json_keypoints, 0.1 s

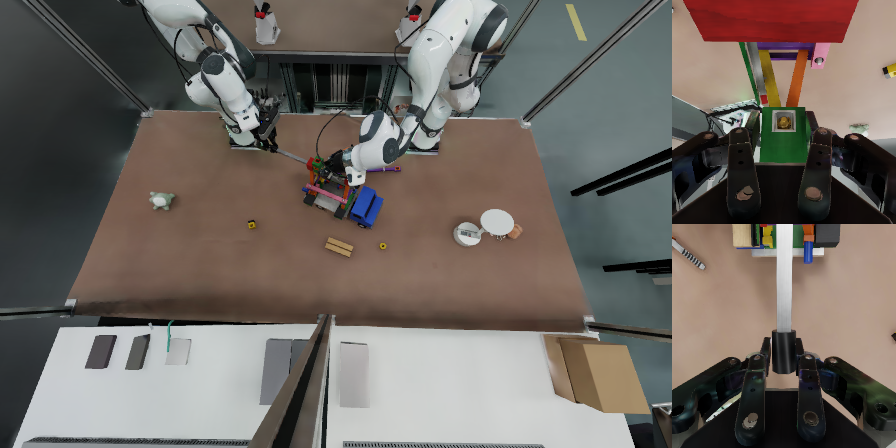R 277 -260 280, 5 22 -97, 91 -41 -5, 24. L 378 -39 284, -29 -61 -74, 91 -41 -1, 40. Camera 877 25 1053, -31 0 -95, -2 100 0
{"right": {"points": [271.2, -286.9, 396.9, 257.3, -251.0, 281.1, 297.6, -269.1, 279.1]}, "left": {"points": [412.8, 35.0, 371.8, 405.6, -51.0, 283.2, 351.1, -26.2, 283.9]}}

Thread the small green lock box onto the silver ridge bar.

{"right": {"points": [269.1, -275.5, 400.6, 272.3, -245.7, 284.0, 290.5, -254.0, 284.1]}, "left": {"points": [413.3, 36.3, 372.1, 389.4, -40.8, 282.7, 371.2, -32.5, 282.7]}}
